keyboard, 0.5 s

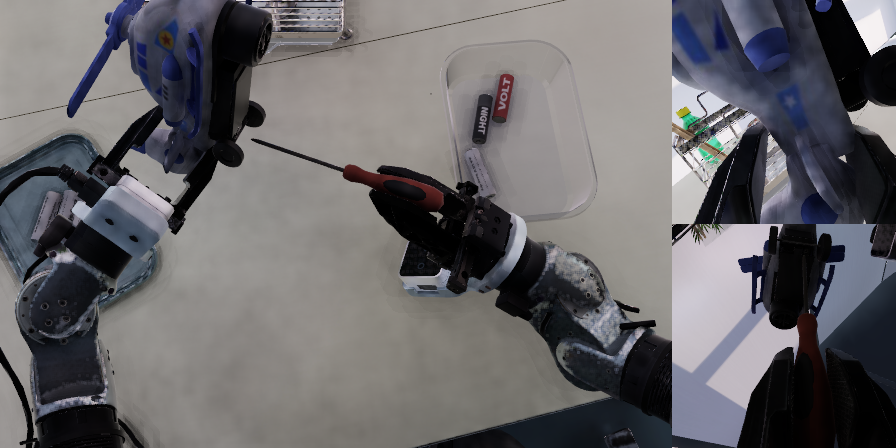R 39 546 224, -84 -40 37, -32 -19 -93, 18. L -109 553 278, 57 -16 80, 77 45 -46, 40. Camera 700, 0 94 33, 100 0 0

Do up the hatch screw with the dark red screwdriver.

R> a6 r3 x18 L> x40
